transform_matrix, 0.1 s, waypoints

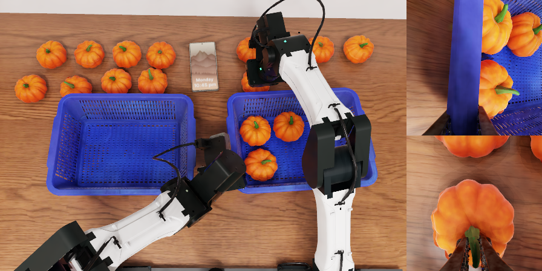R 523 -127 60, 28 7 -96, 14 -99 -3, 6. L 268 -49 92, 53 -45 -72, 6 -82 56, 17. Camera 46 35 896, 35 -1 -94, 1 -100 1
right matrix: 0.948 0.143 0.283 0.523 0.130 -0.989 0.066 -0.127 0.289 -0.026 -0.957 0.060; gripper: 0.006
left matrix: 0.848 0.056 0.528 0.268 0.338 -0.824 -0.454 -0.049 0.409 0.563 -0.718 0.092; gripper: 0.017

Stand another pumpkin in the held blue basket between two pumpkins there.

right matrix: 0.955 0.141 0.260 0.518 0.130 -0.990 0.057 -0.129 0.266 -0.021 -0.964 0.129; gripper: 0.000
left matrix: 0.848 0.057 0.528 0.268 0.338 -0.825 -0.453 -0.048 0.409 0.562 -0.719 0.090; gripper: 0.000
